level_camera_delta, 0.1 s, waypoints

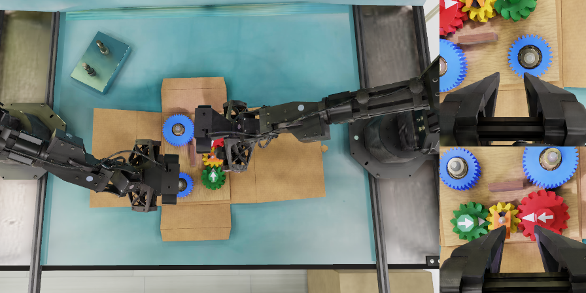R 1 729 139, -45 89 -2, 2 3 100, 32. L -123 741 65, 42 90 9, -4 11 -99, 27. Camera 823, 0 98 18, 100 0 0

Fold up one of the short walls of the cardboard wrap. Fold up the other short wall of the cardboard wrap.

R478498541494501503510 L511493454507501493517
